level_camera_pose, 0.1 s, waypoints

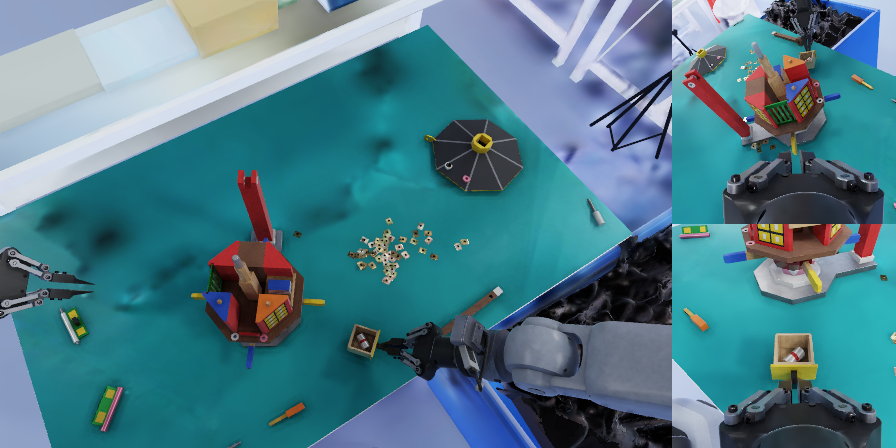R 86 872 186, -67 71 21, 30 0 95, 7. L -365 661 228, 70 70 17, -10 32 -94, 10. Camera 906, 0 89 45, 100 0 0
R522718297433571521530500595007 L409665307570570517490532406010

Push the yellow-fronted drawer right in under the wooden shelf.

R521710297432570522530500595000 L409665307570570517491532406009
